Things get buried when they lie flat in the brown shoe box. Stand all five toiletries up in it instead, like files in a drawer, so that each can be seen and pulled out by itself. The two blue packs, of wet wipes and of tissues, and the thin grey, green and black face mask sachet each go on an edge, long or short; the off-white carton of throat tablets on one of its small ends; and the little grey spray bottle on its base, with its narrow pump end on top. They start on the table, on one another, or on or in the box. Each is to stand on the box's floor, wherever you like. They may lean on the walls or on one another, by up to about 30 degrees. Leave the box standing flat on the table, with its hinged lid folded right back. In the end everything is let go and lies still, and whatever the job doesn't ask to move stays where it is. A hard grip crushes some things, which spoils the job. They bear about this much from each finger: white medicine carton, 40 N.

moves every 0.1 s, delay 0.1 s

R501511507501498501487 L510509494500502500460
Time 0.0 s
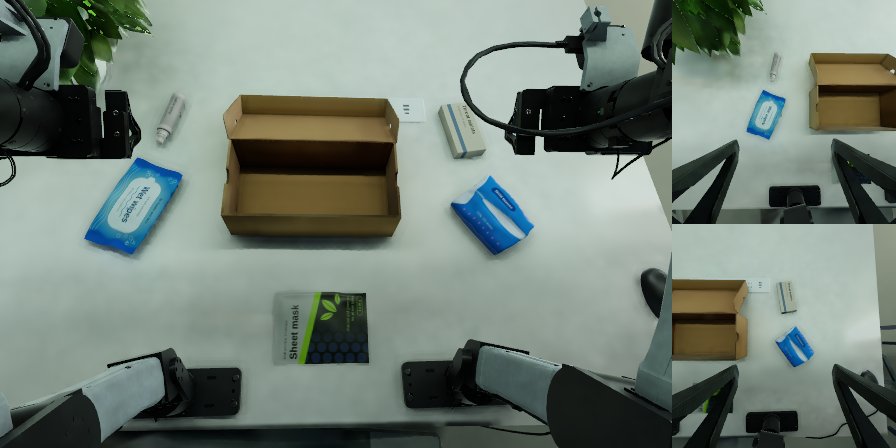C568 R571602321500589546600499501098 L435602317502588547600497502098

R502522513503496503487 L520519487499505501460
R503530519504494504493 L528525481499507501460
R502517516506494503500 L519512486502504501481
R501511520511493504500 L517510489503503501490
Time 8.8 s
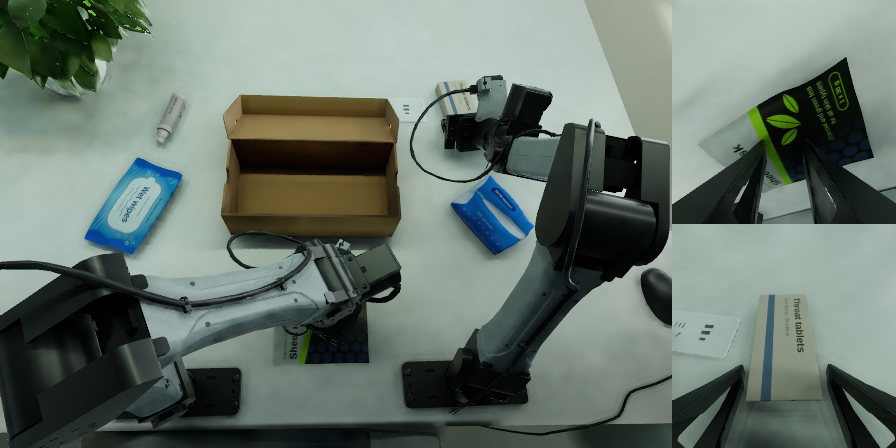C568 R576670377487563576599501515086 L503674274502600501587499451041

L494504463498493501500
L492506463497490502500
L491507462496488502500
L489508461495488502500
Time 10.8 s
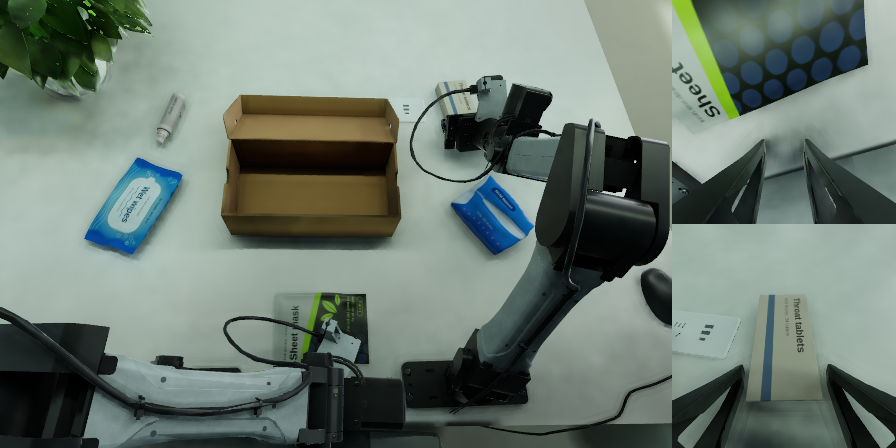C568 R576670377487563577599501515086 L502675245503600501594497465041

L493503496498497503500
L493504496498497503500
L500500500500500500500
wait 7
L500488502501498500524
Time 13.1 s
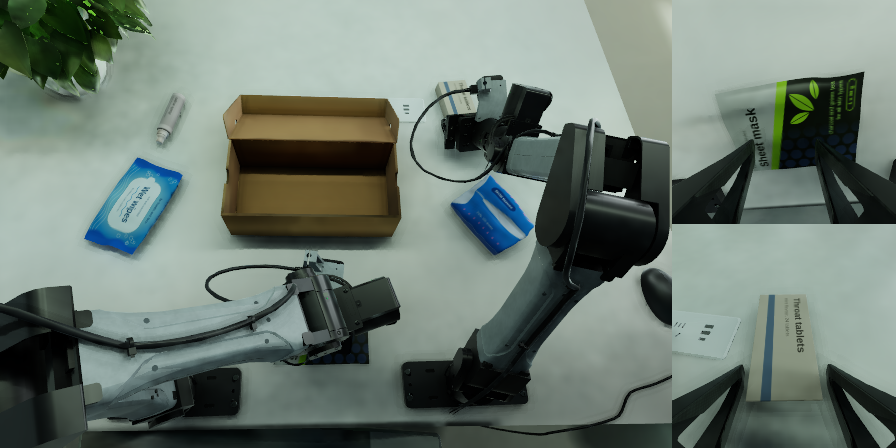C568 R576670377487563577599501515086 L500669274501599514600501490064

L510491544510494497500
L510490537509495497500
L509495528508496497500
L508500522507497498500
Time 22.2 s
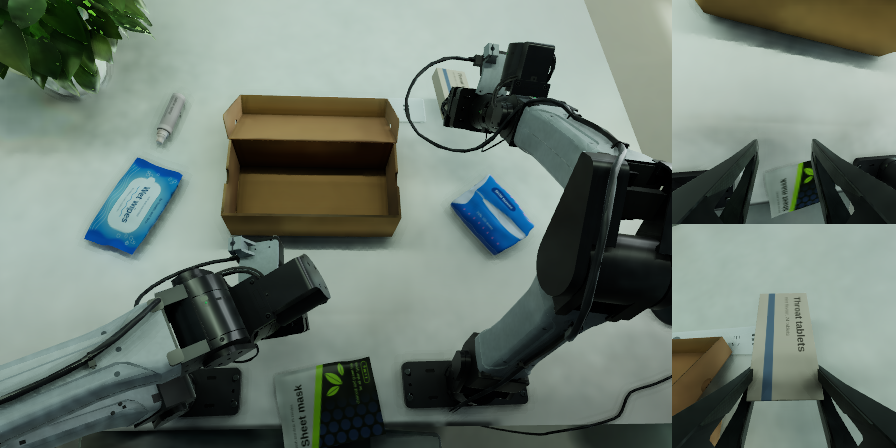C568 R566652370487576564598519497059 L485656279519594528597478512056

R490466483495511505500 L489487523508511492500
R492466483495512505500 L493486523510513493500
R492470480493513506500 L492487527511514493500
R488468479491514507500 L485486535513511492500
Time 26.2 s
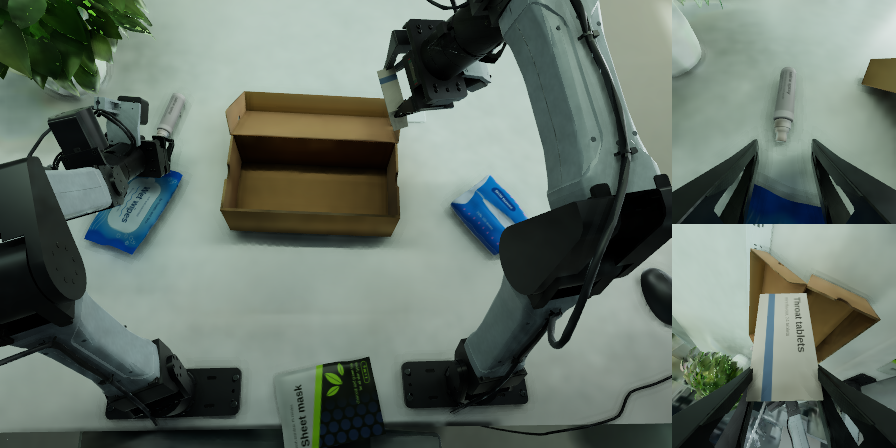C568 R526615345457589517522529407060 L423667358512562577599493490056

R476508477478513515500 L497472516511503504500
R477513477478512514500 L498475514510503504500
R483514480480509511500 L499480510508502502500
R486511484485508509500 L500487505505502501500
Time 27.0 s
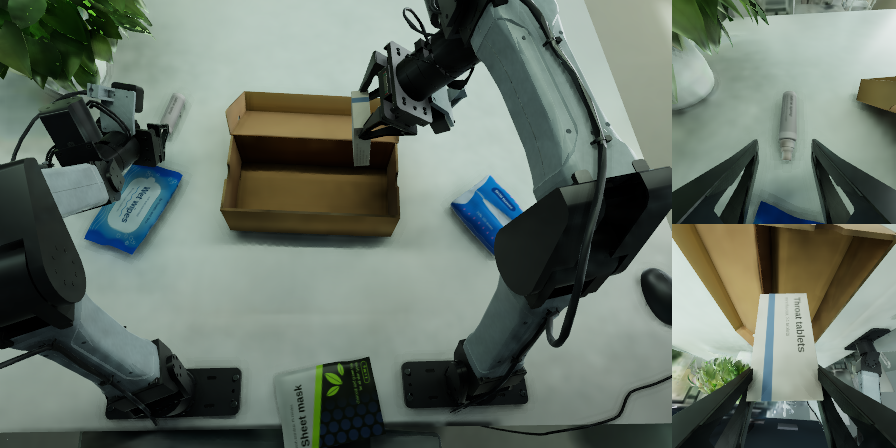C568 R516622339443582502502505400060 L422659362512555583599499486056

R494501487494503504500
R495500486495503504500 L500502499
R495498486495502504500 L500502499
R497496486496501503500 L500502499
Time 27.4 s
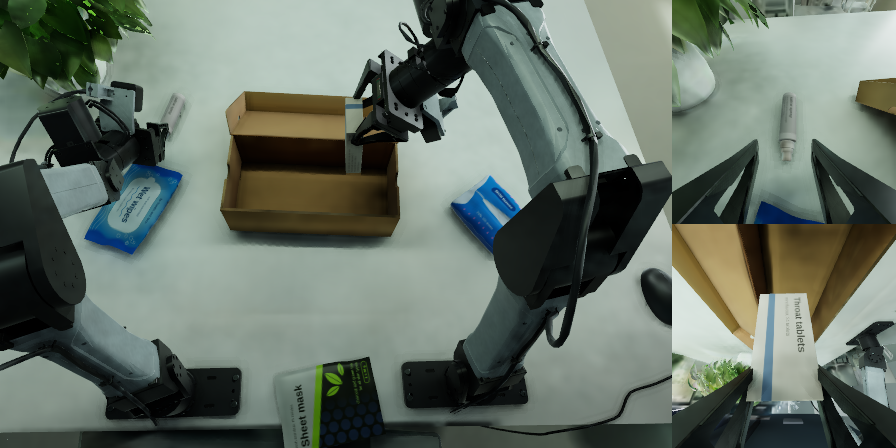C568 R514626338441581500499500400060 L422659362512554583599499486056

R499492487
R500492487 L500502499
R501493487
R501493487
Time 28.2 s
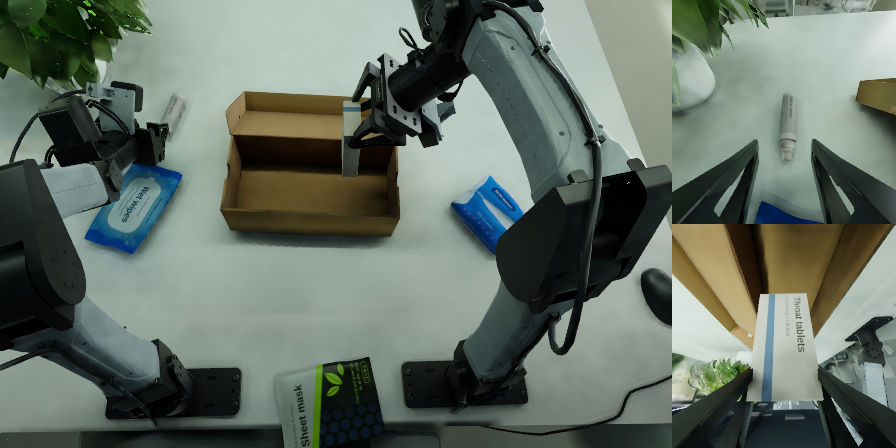C568 R514623336439579500499499400060 L422659362512554583599499486056

R501501496
R501503498
hold
hold
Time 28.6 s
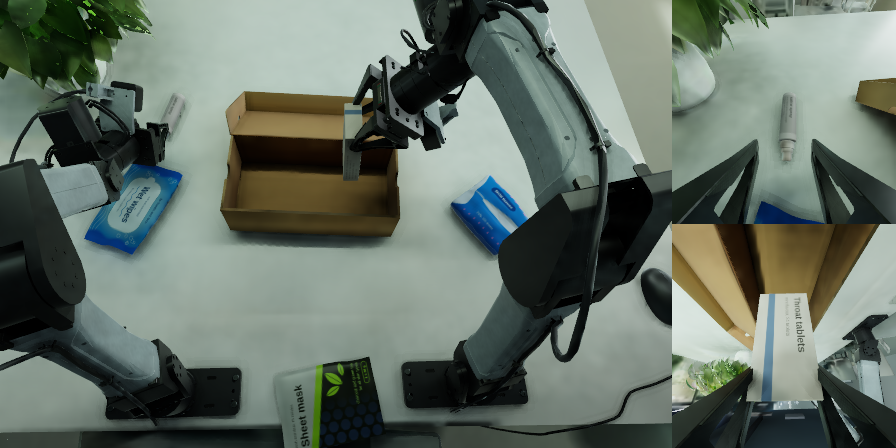C568 R514623335439579499499498400060 L422659362512555583599499486056

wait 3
R500514501 L501509504
R500528501 L503517509499502500500
R499538503 L505525514499503500500
R498538507505500501500 L506530518500504501500
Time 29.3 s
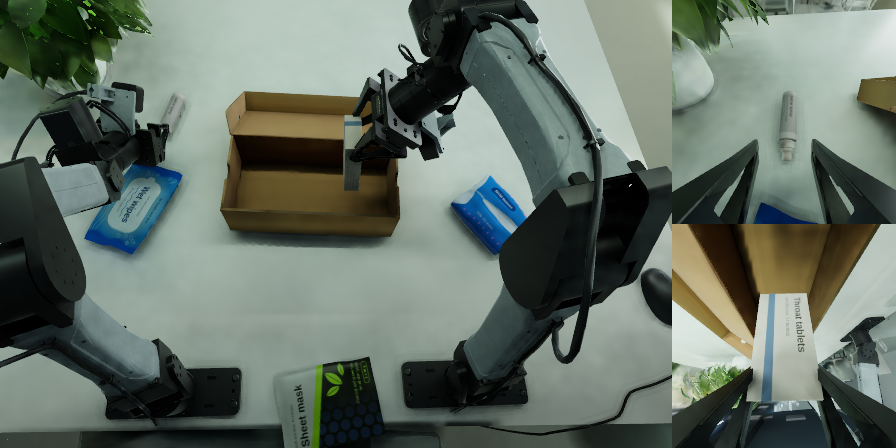C568 R515632332440580494499492400060 L422663363513556582599498486056

R497532511508500501500 L508527518501505501500
R497525512509500501500 L508520518503505502500
R497517514509500502500 L508513517504506502500
R497513513508501501500 L507506513504505502500
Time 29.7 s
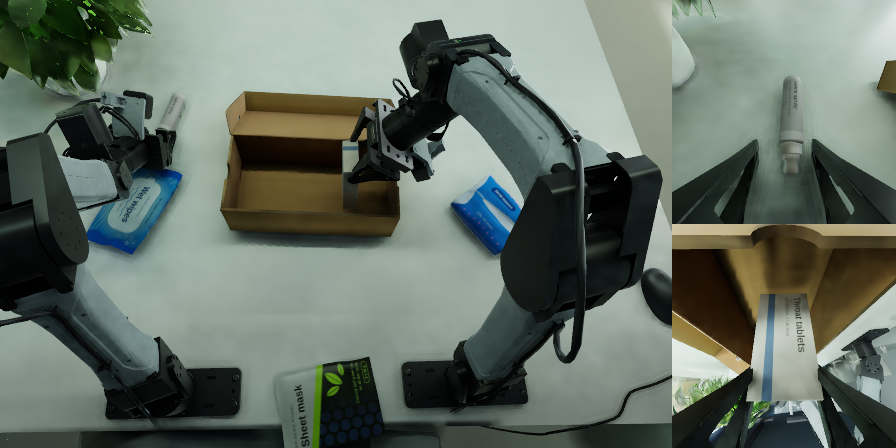C568 R515644332440580495499493400060 L422671366515558580599497484056

R498511511507501501500 L506503509503504501500
R498510509506501501500 L505501506503503501500
R498507508505500501500 L505502506502503501500
R498503508505500501500 L505503505502502501500
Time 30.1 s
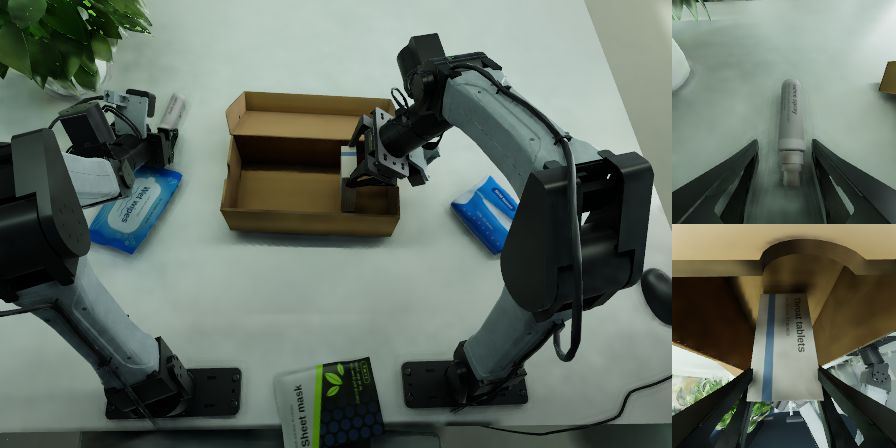C568 R514649333440580497499495400060 L423671368516556581598497483056

R498503508504500501500 L505504505501502501500
R499505506504500500500 L504504503
R499508505 L503503502
R499508505
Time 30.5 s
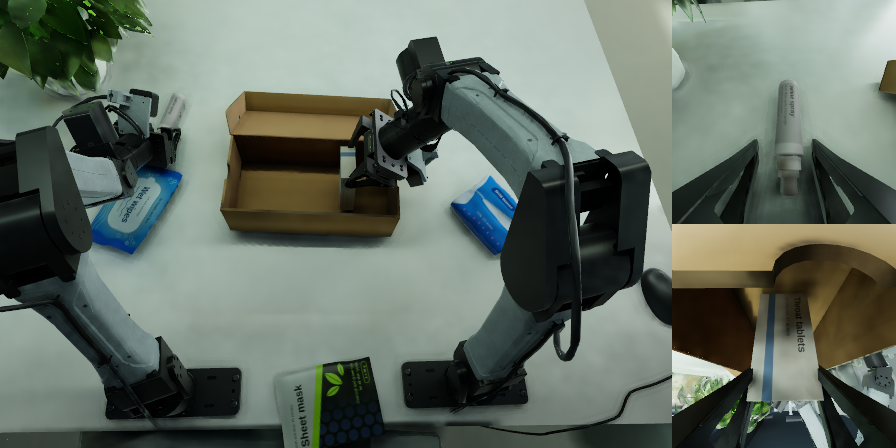C568 R514650334439579498499497400060 L424672369517556581598498481056

R499506505
R499506505
R500506504
R500506504
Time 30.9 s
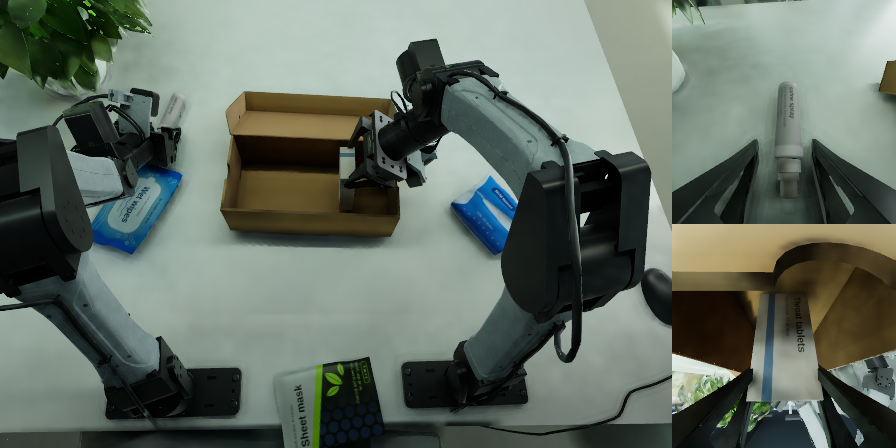C568 R514650334439579499499498400060 L424671369517555582598499481056

R500506504
R500506504
R500506503
R501506503
R501505502
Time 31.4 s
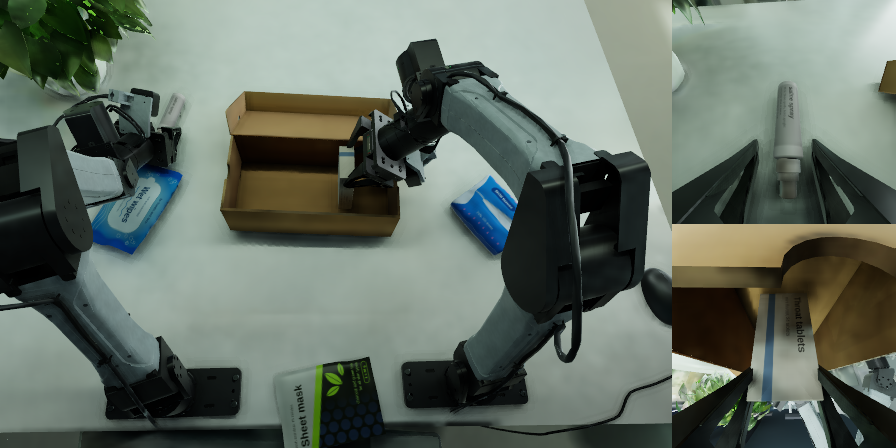C568 R514650334438579499499498400059 L424672369517555582598498481056

R501505502
R501505502500500499515 L500501499500500500495
R501505502500500499515 L500501499500500500495
R501504501499500499510 L500501500500500500490
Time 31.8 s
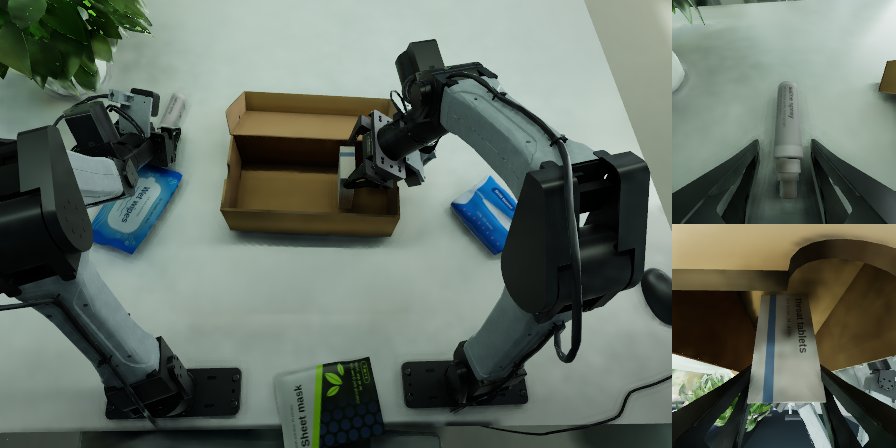C568 R514651335439579501499500400073 L424672369517555582598498481052

L500501500500500500490
L500500500500500500490
L500499500500500500490
R500497499 L500499500500500500490
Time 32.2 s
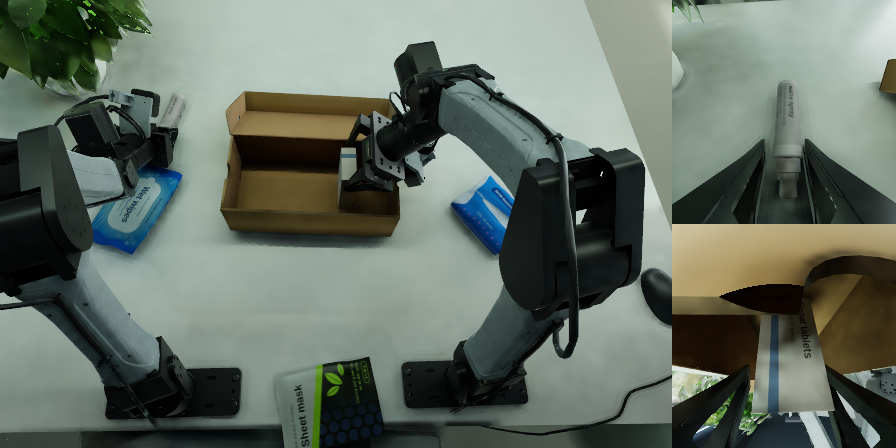C568 R514652335440580500499499400073 L424672369517556581598498481037

R500497499 L500499500500500500490
R500497500 L500499500500500500490
R500497501 L500499500500500500490
R500497501 L500499500500500500490
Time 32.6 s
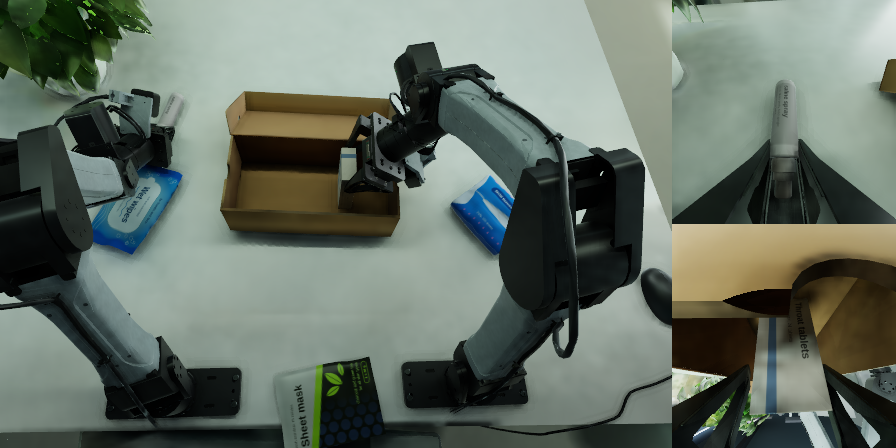C568 R514652335440580499499498400073 L424672369517556581598498481027

R500498501 L500499500500500500495
L500499500500500500495
L500499500500500500495
L500499500500500500505
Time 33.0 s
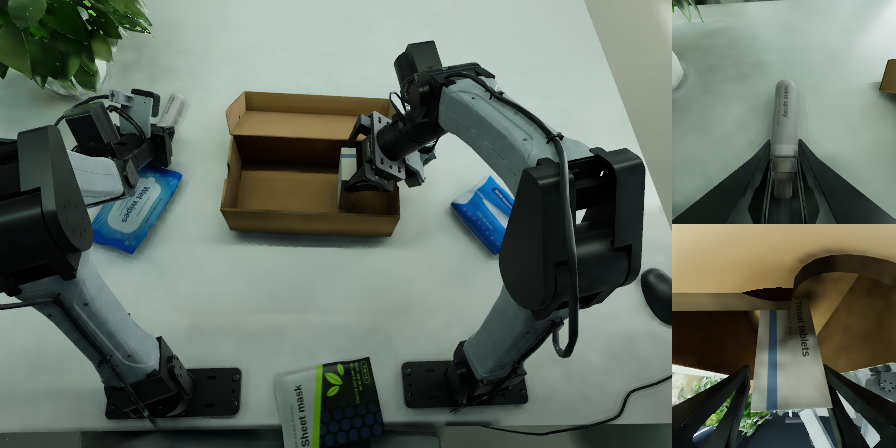C568 R514652335440580499499498400073 L424672369517556581598498481027

R505490500
R510480500
R515473500
R519470498
R521476493505494498500 L500489500
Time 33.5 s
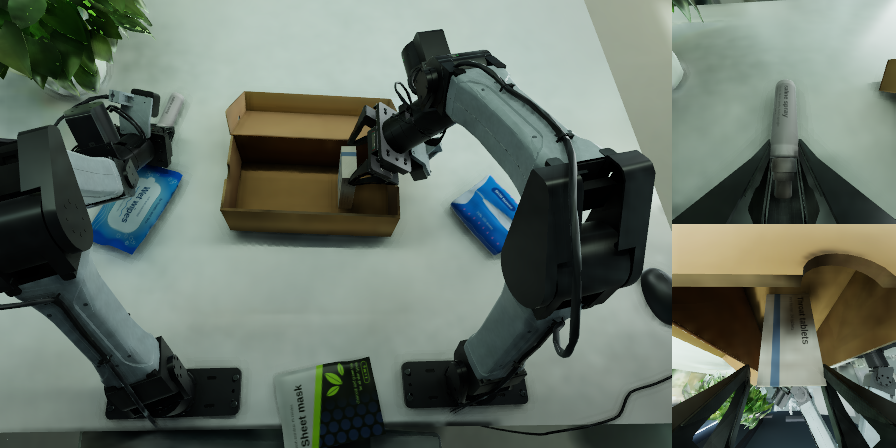C568 R517646337439580500498499400073 L424672369517556581598498481027

R522481489509489495500 L500478500
R525488486513485493500 L507466498497496497500
R530490486516483492500 L514455497494491494500
R528493488516485492500 L515456498494490493500
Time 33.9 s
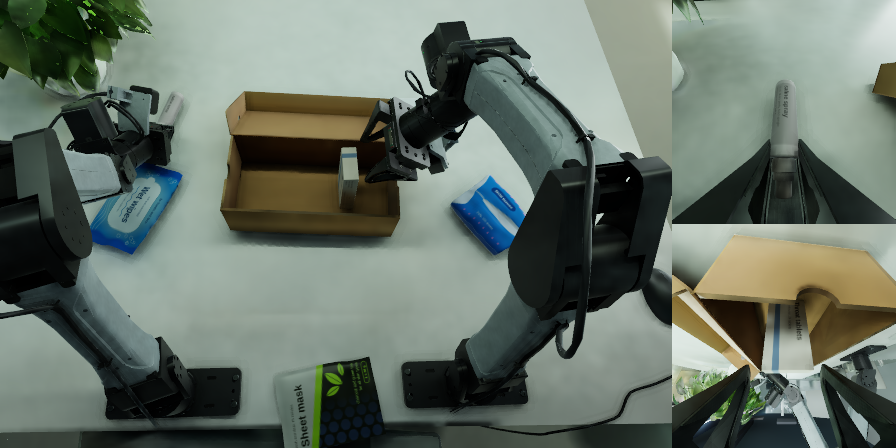C568 R523642335442581500509506401073 L426666368517558580598496482027

R529499485515485492500 L519460496492487491500
R529504483513485491500 L519469491489485490500
R530505484513485491500 L520475487487484489500
R532505485514485490500 L521472486487483489500
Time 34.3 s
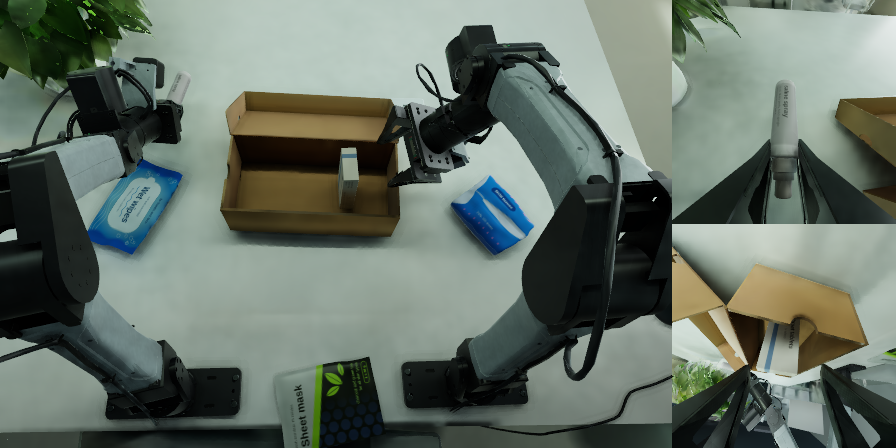C568 R531643332446584503522517404073 L435655368516562577599487491027

R533505485516484490500 L524469486487482489500
R530504486515484491500 L520472486488483490500
R531504488516483490500 L521473485487482489500
R532505489518482490500 L521475482486481489500
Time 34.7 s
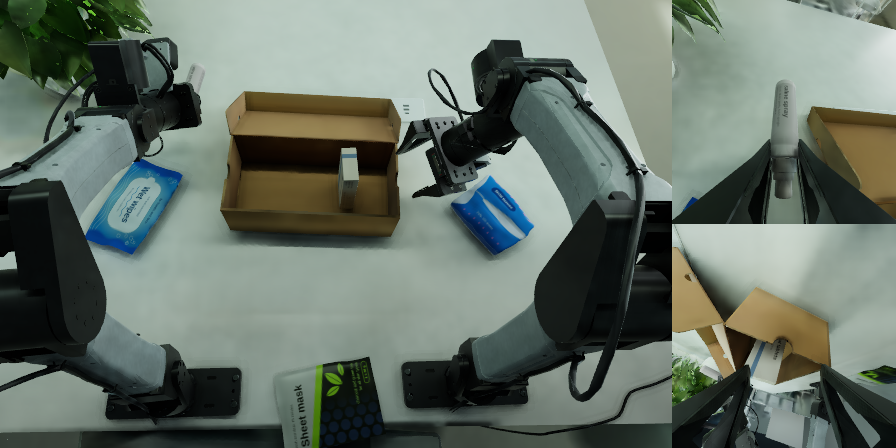C568 R540644329450587506535526410073 L446645366515568572597477502027

R527505489515484491500 L515481484487482491500
R529505489517483490500 L516479482487481490500
R531505491519481489500 L519478480485480489500
R534507489521479488500 L522476478483479487500
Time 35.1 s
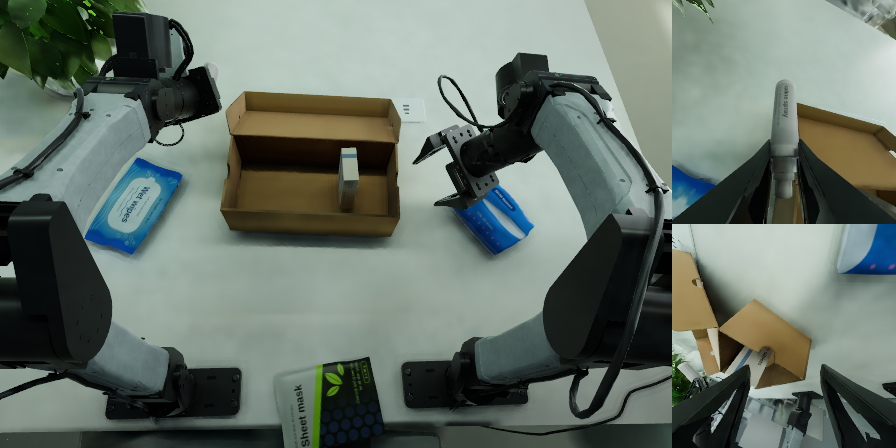C568 R548646326454588510549535420073 L454640363513576564593468519027

R536506489522477487500 L524476478483478487500
R534506491523476486500 L521483476481478487500
R533505491523476486500 L519491474478478487500
R532505492523475486500 L516499475476478487500
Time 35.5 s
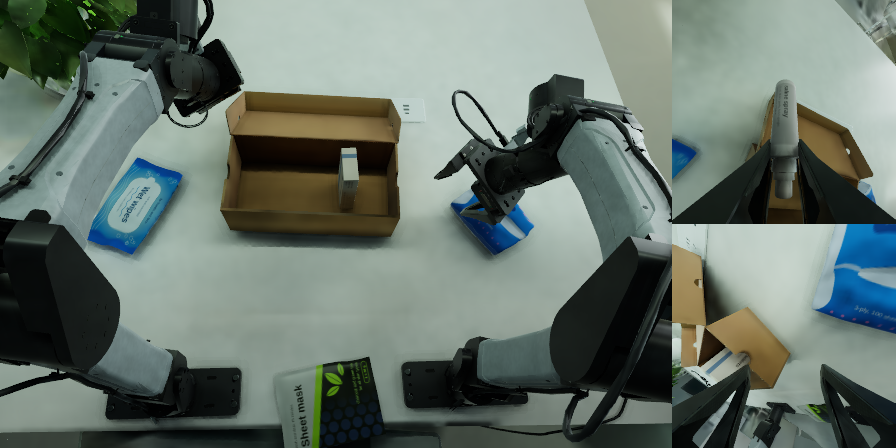C568 R559648322459589518566543438073 L465629359517580557583457535027

R531505492523475486500 L516504475475478488500
R529505493523475486500 L516506474475478488500
R528505494523475486500 L516505473475479488500
R526504495523475486500 L517504473476480487500
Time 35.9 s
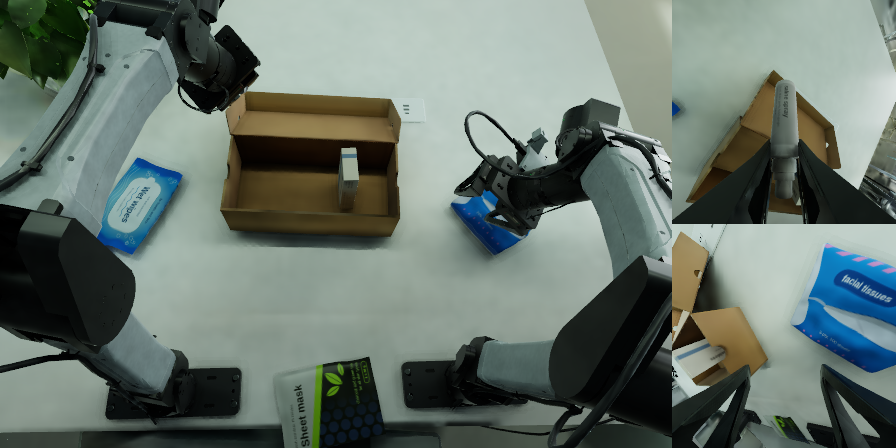C568 R568651319463589526580545460073 L472626355519587545569456557027

R524503496523475487500 L516504474476480487500
R522502496524475487500 L516505474475480488500
R520502496524474487500 L516506474475480488500
R519501496524474487500 L517507473475481488500
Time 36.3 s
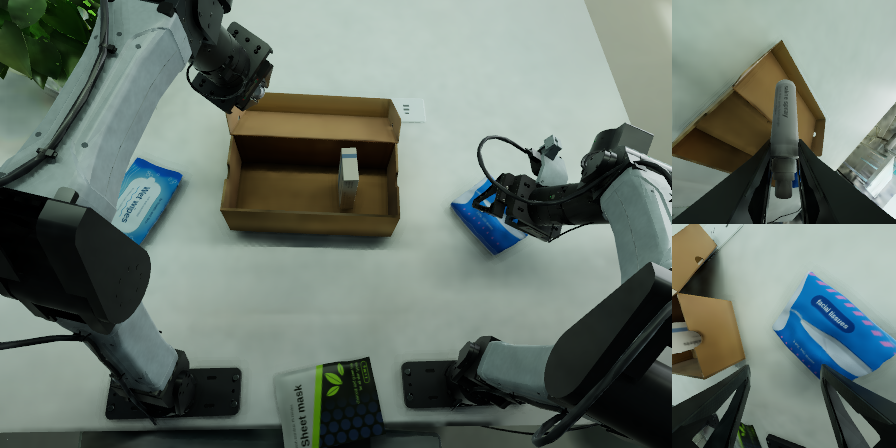C568 R576653316465587534589542485073 L479625351526591533552458574027

R517501497524474487500 L516508472475481488500
R516501497524474487500 L516508473475481488500
R514501497524475487500 L517508475475481488500
R513501498523475488500 L518509475475481488500
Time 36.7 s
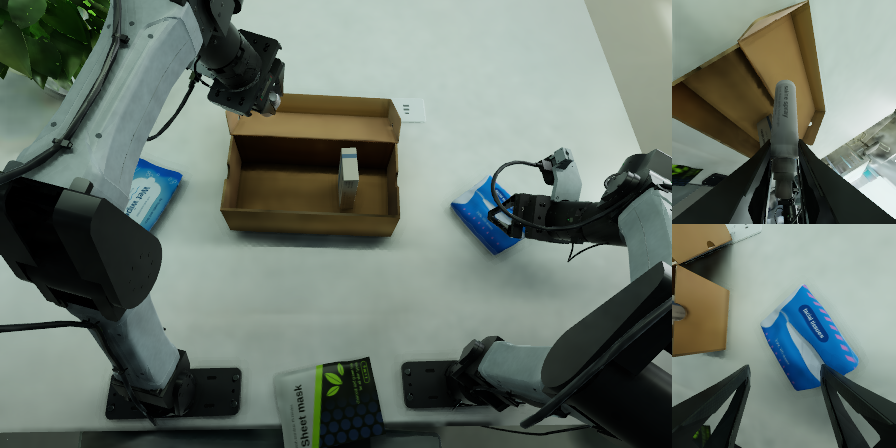C568 R583654314464583543593534512073 L485625345535591521535467588027

R511503498523475488500 L519510475475481488500
R508505499522475489500 L520511475475482488500
R505506499520477490500 L519512476476483489500
R501505499517481492500 L514514478478485492500
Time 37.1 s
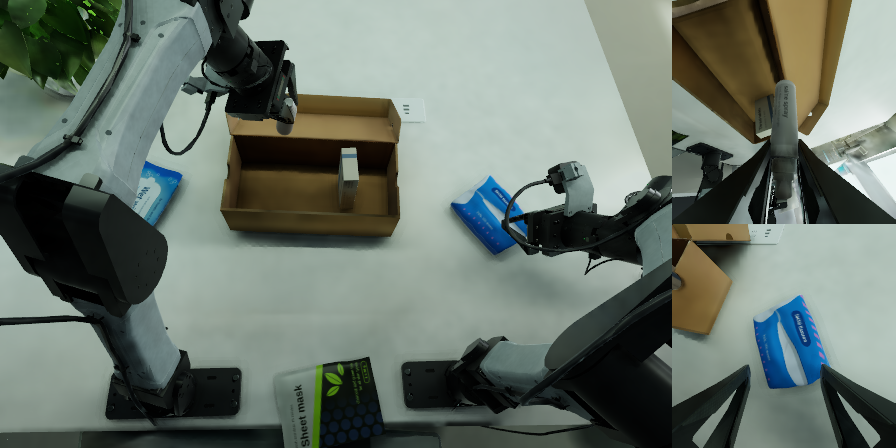C568 R588655313463577551591520537073 L492625341545588513517478596027

R499504500514485493500 L512515481480488494500
R497503500512488495500 L510513484484490495500
R497503500510490496500 L509512486486491496500
R497504499509491498500 L508513486487492497500
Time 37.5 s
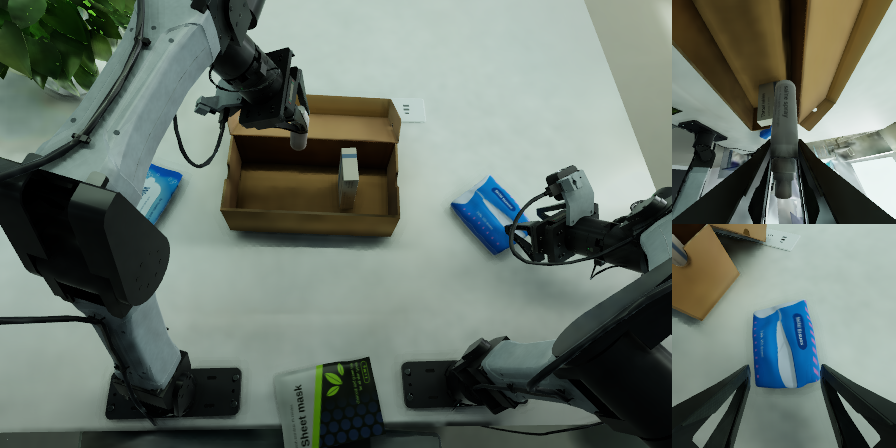C568 R589655313461574555586509549073 L496627338550586506507488599027

R496504499508492498500 L507510487488493497500
R496505499508493498500 L507508488489493497500
R496504499507494499500 L506507488489493498500
R496503499506496500500 L503506489491495499500
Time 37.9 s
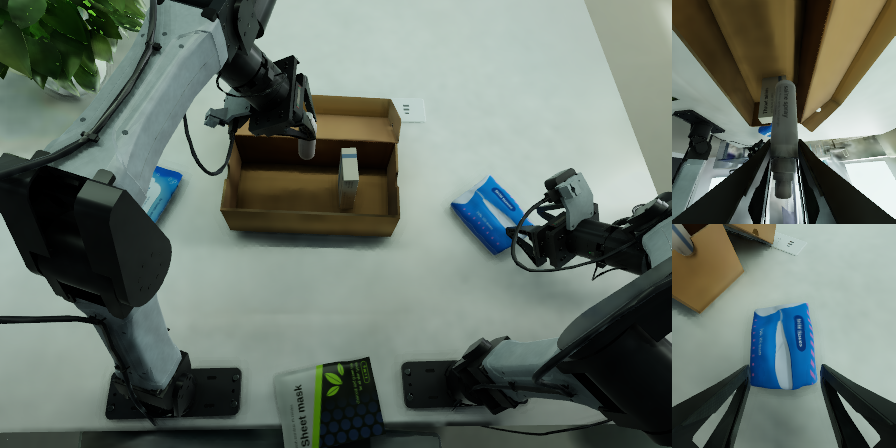C568 R589656313459572556583504556073 L499628337553585504502494600027

R495503499504497501500 L501506489492496499500
R495502499503499501500 L499506490493497500500
R495502499 L498506490493497500500
R495502498 L498504491494498501500
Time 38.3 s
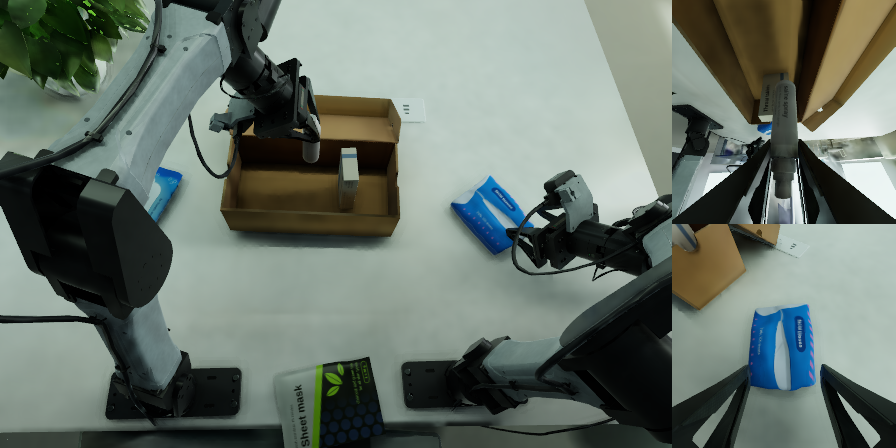C568 R589656313458571557582502557073 L500629336554584504501495600027

R496501499 L497504491494498501500
R498499500 L497503491495498501500
L497503493496499501500
L498501494497499501500
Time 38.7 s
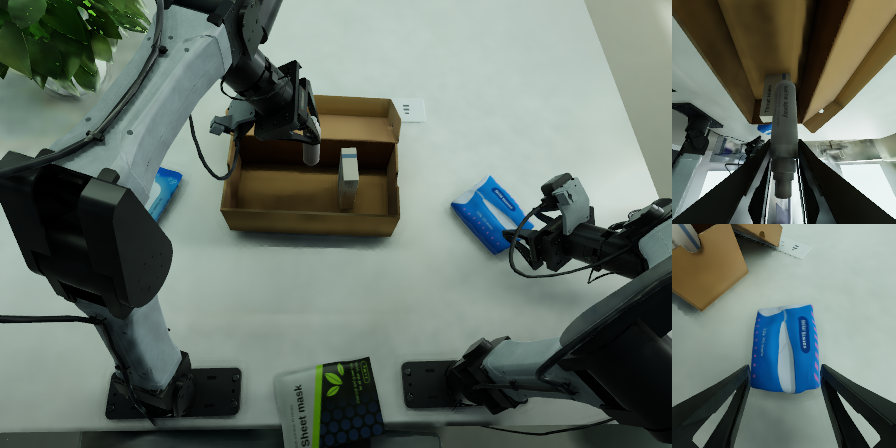C568 R588657313457570557582503557073 L499630335554584501499499600027

L499498496
L499498498
L499497499
L500497500
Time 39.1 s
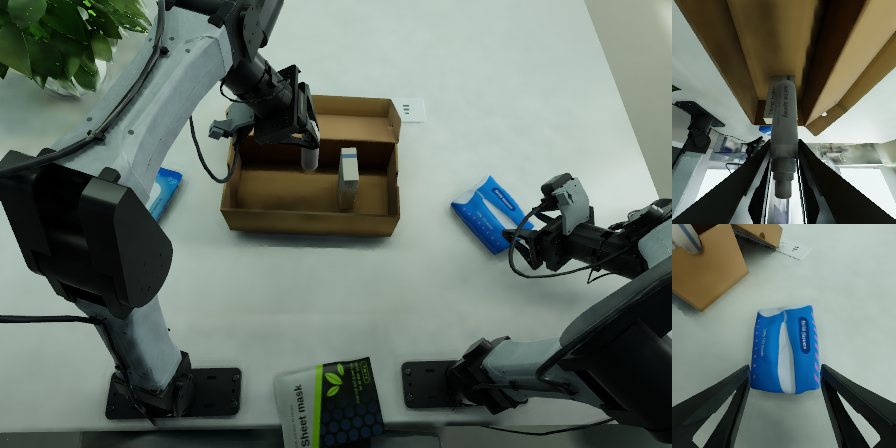C568 R588657313457570557582503557073 L499630334553585500499501600027

L500497500
L500497500
L500498501
hold
